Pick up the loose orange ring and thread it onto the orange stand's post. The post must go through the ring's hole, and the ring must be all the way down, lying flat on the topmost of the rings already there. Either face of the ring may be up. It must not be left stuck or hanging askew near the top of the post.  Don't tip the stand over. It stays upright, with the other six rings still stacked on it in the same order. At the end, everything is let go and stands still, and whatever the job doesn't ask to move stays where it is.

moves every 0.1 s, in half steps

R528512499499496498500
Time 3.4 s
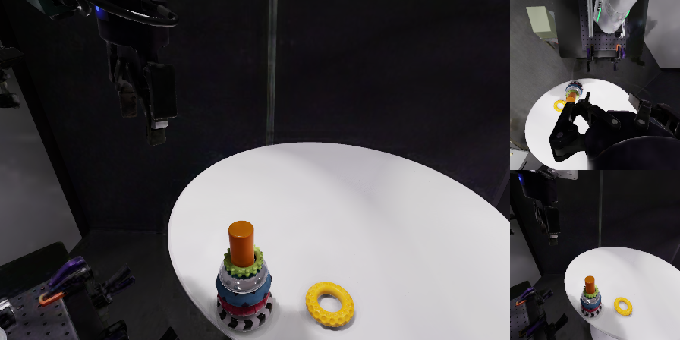C530 R461536342483598505436485575089e365455286

R554526498501494497500
R582538497499490496500
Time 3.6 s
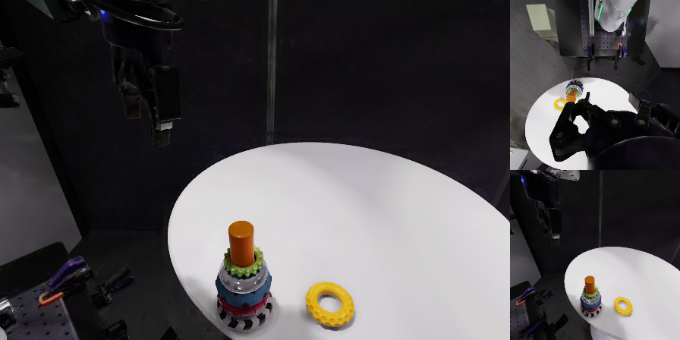C530 R463538342484598506435485574089e367454287

R575534494498492497500
R587528494496490498500
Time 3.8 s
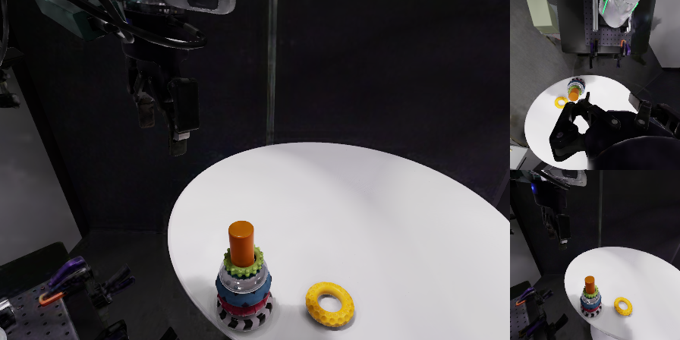C530 R468541342484599506434485573089e371453289

R595520495497490495500
R607516495496488493500
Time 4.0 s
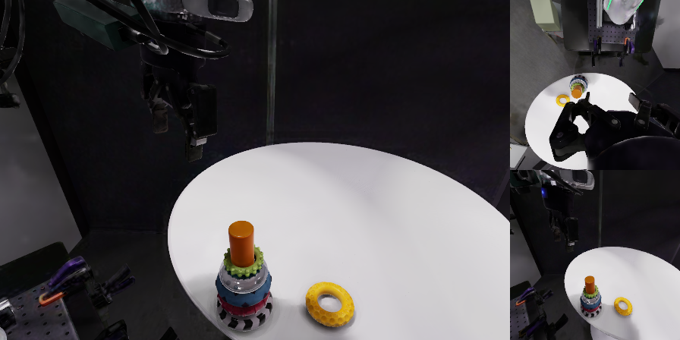C530 R473543341485599506432486572089e375452292

R588510495497490495500
R590510496497488495500
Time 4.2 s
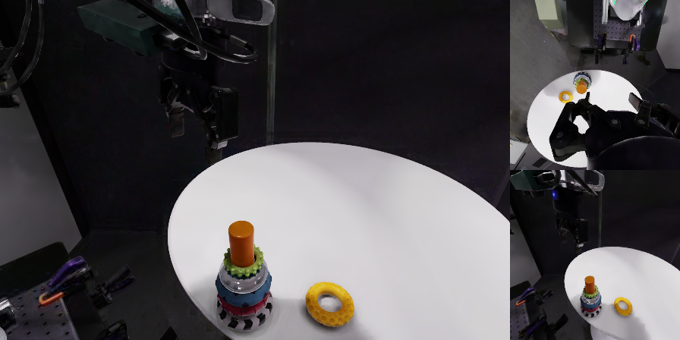C530 R479544341486599505431487571089e379451295

R596510497497488495500
R606510498497486495500
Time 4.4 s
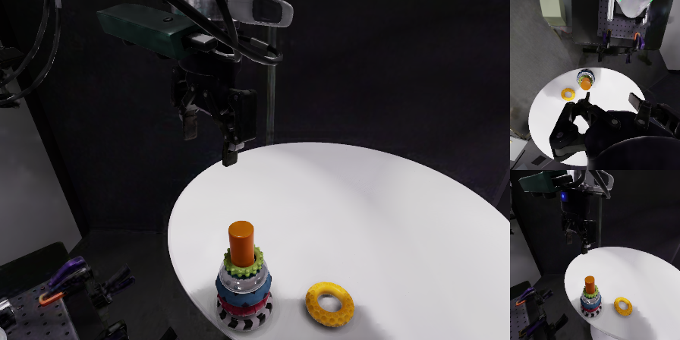C530 R485545340487599504429488569089e383451298

R588508500498490497500
R590514503498490497500
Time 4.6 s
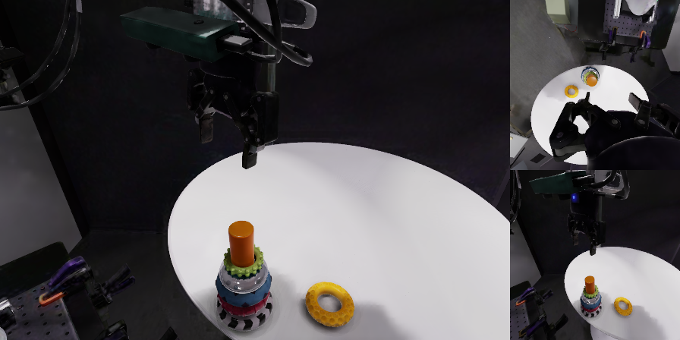C530 R491546340488599503427490568089e388451301

R594518505499490496500
R603520507501488494500
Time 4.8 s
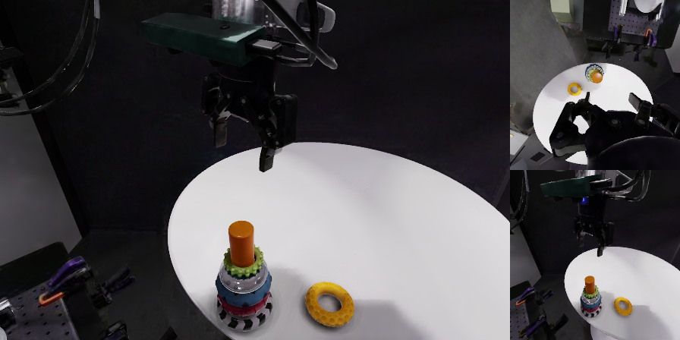C530 R497547339489599501425491566089e392451304

R584516507502490496500
R585524506502490496500
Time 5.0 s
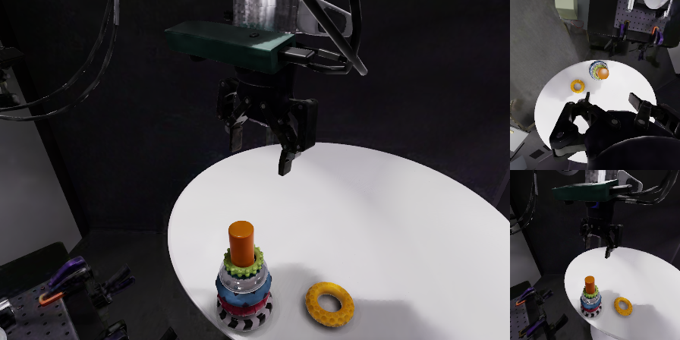C530 R503549339490600501424492564089e397452307

R586532508502490496500
R595538507502490496500
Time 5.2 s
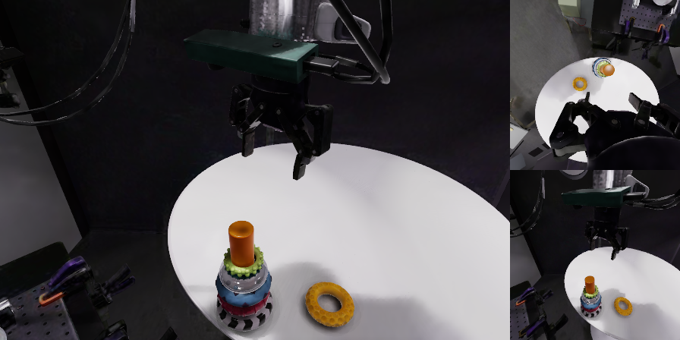C530 R508551339491600501422493562089e401453310

R577532505502492496500
R576542503502492496500
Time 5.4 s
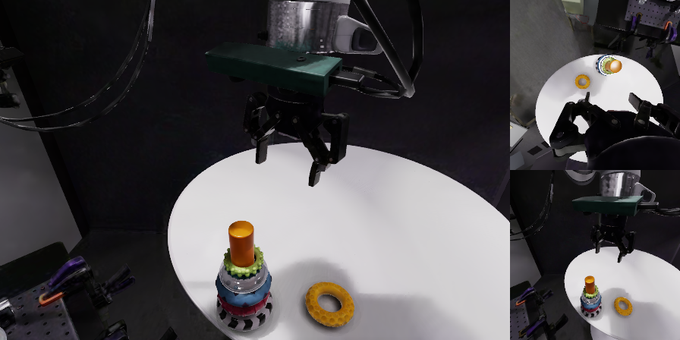C530 R513554339492600500421493561089e405454313

R576552503501490494500
R579562501501488494500
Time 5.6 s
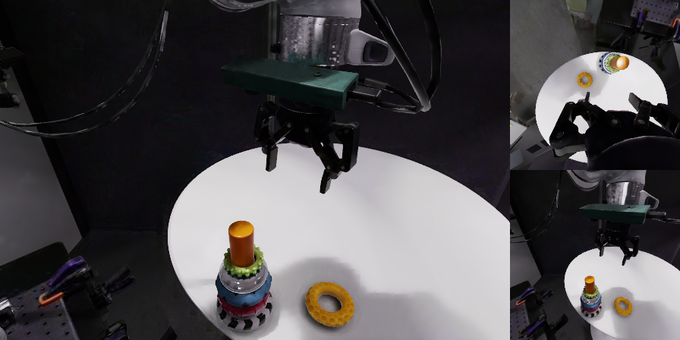C530 R517558340493600500420495559089e409456315

R564548499502492496500
R561558498502492496500
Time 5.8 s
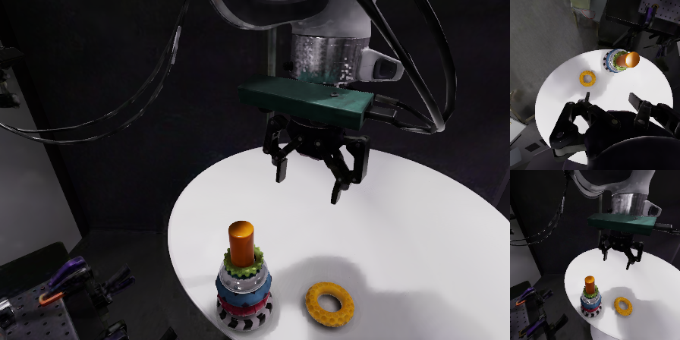C530 R521563339494600499418495557089e413457318

R559564499502492496500
R562574500503490493500
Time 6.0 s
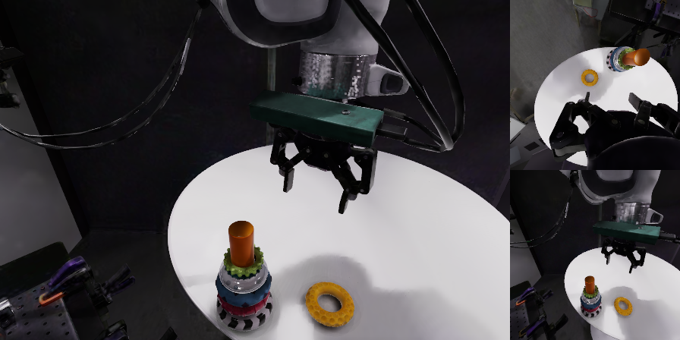C530 R524567339495600499417496556089e416459320

R550558500502492496500
R546566501502490496500
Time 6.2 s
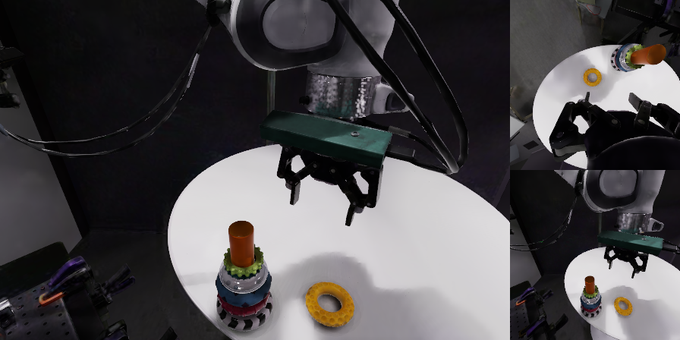C530 R527573339496600499416497554088e420461322

R544570505504490495500
R545580506503488493500
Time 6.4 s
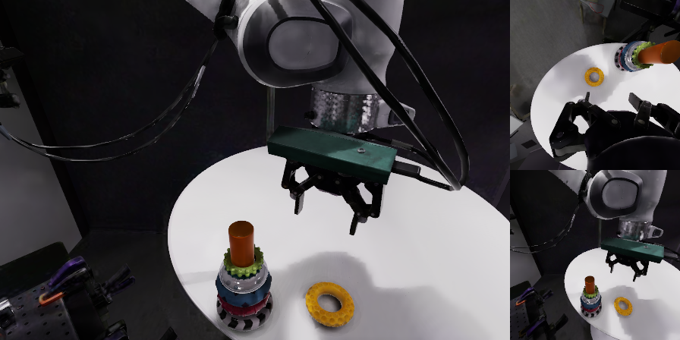C530 R529578339497600499415498552088e422463324

R537564505504492495500
R534570504502492496500
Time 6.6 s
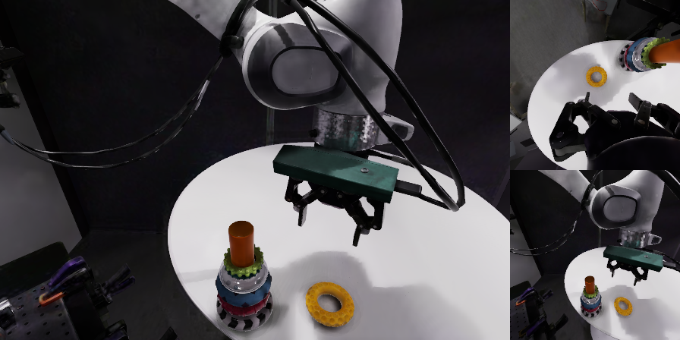C530 R530584338498600498414499551088e425465325

R534576504504494495500
R534580504504494495500
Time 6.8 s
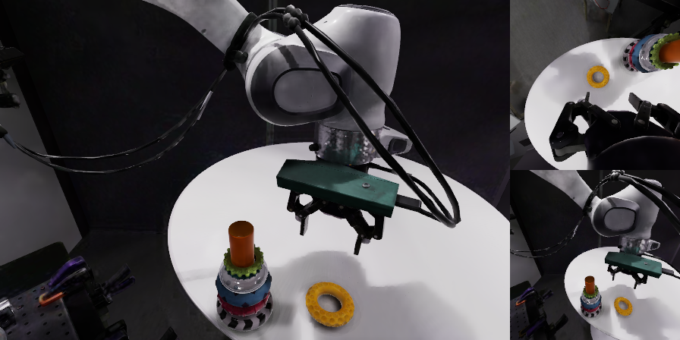C530 R532589339499600498413500549088e428468327

R531568504505494497500
R527562504
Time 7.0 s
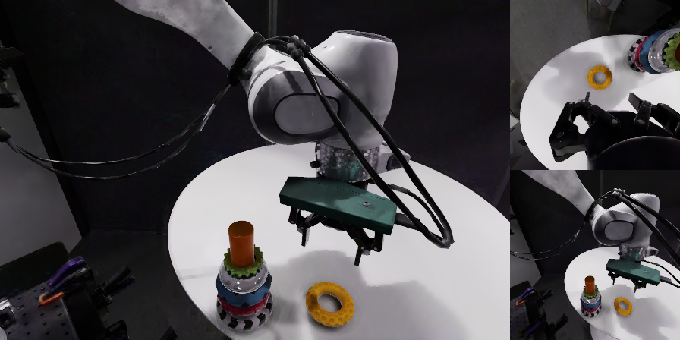C530 R533595338499600498412500548088e431470328

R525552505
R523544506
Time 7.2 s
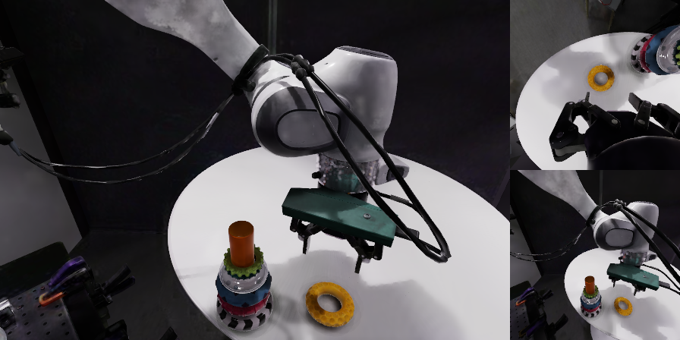C530 R533599338499600498412500548088e433472329

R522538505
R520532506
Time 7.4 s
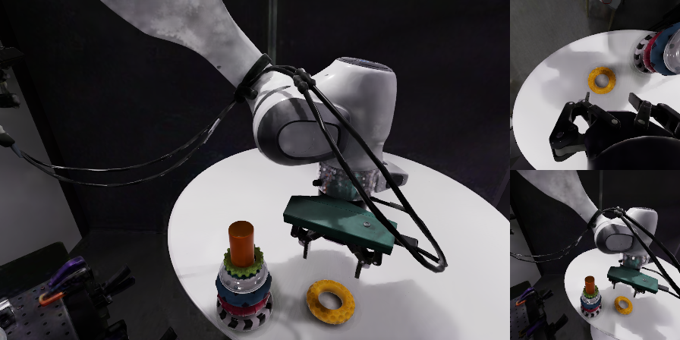C530 R534602338499600498412500548088e434473329

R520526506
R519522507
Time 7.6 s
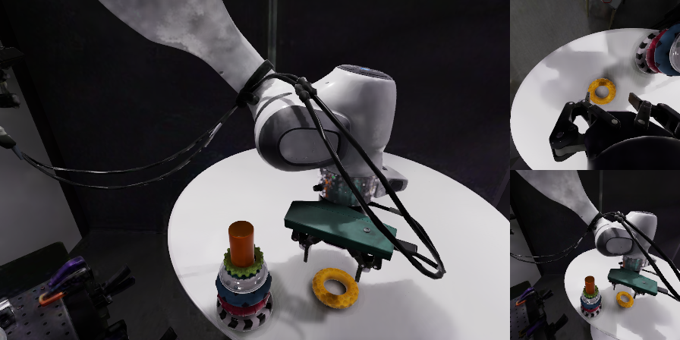C530 R534604338499600498412500548088e435475330

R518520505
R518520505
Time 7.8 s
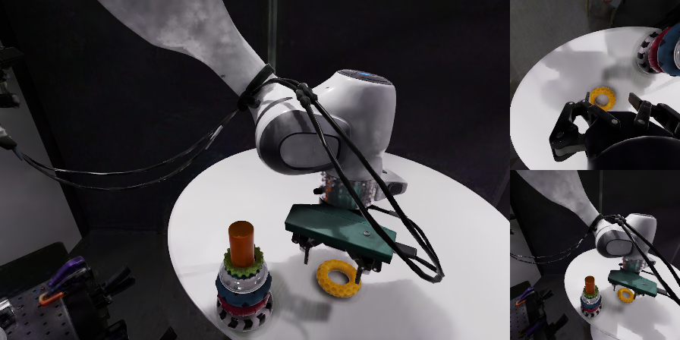C530 R535605338499600498412500548088e436475330

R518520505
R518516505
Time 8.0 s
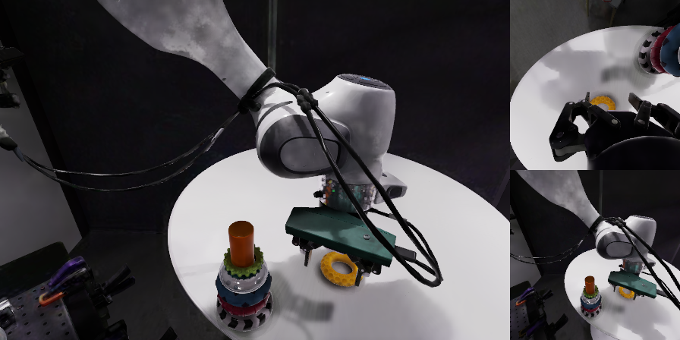C530 R535607338499600498412500548088e437476330

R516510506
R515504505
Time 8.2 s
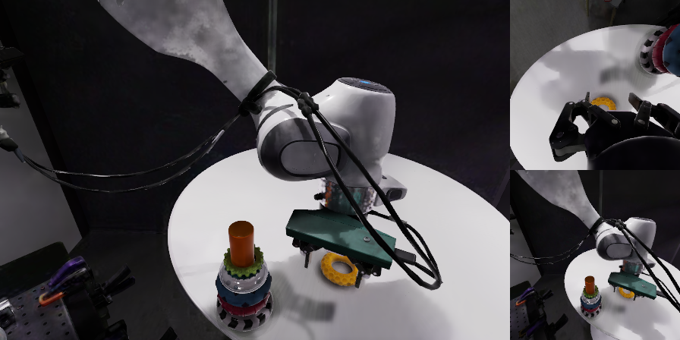C530 R535608338499600498412500548088e437477330

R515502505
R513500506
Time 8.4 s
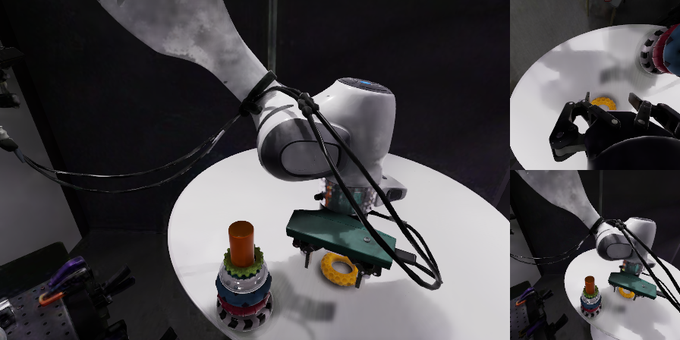C530 R535608338499600498412500548088e437477330

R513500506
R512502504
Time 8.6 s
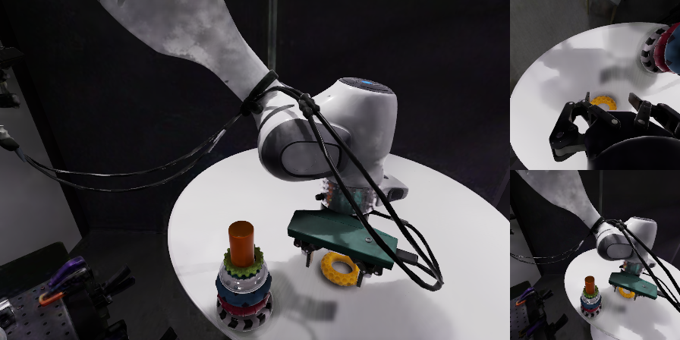C530 R536607339499600499412500548088e437477330

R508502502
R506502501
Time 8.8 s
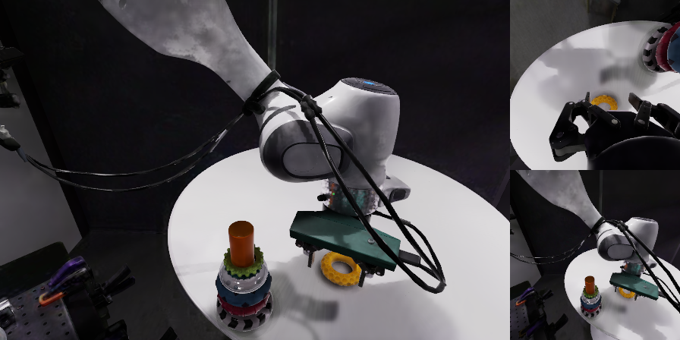C530 R537607339500600500412500547088e438477330

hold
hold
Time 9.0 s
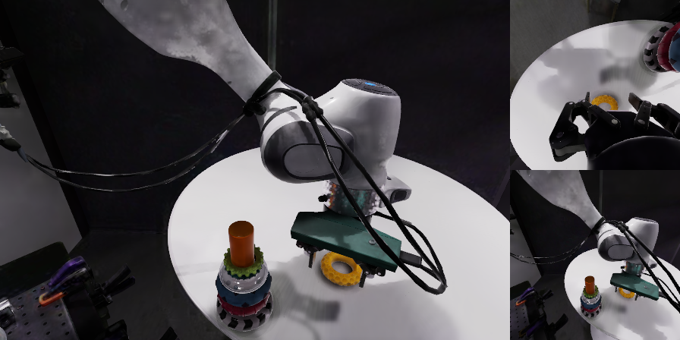C530 R537608339500600500412500547088e438477330

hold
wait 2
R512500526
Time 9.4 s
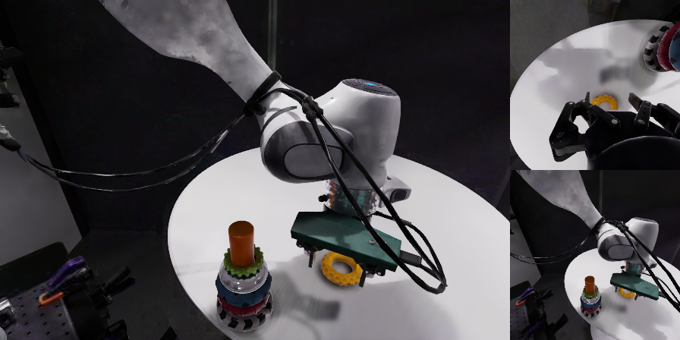C530 R537608339500600500412500547088e438478330

R528502551
R529504555
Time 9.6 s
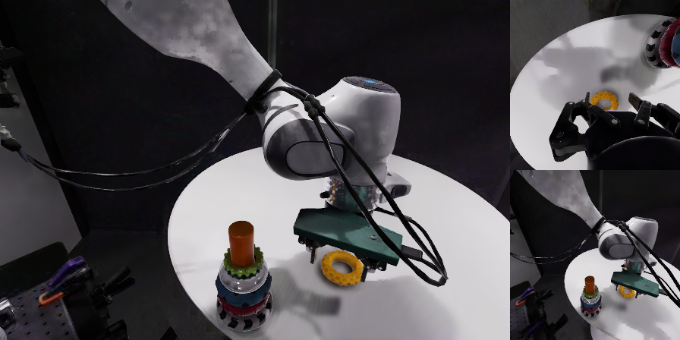C530 R539607342501600501411500546088e439478331

R536508565
R534510564495506503500
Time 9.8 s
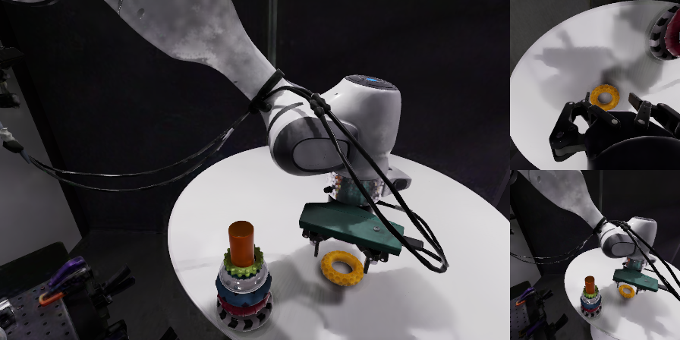C530 R542608347501600502411501545088e440481332

R532508560495506503500
R522506545495506503500
